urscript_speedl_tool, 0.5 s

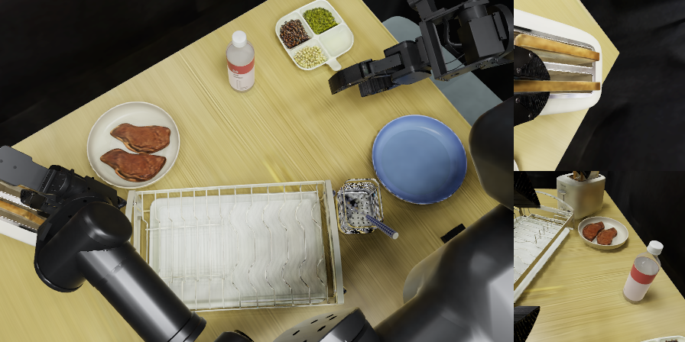R 154 794 403, -74 67 -6, 63 72 30, 105. L -422 869 237, -69 69 24, 33 1 94, 11. Camera 1056, 0 95 30, 100 0 0

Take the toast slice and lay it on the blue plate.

speedl(in_tool([0.000, 0.000, 0.000, 0.00, 0.00, 0.00]), a=5) # right
rq_move(0) # right
speedl(in_tool([0.085, 0.040, -0.161, -0.18, -0.01, 0.00]), a=5) # left
rq_move(230) # left
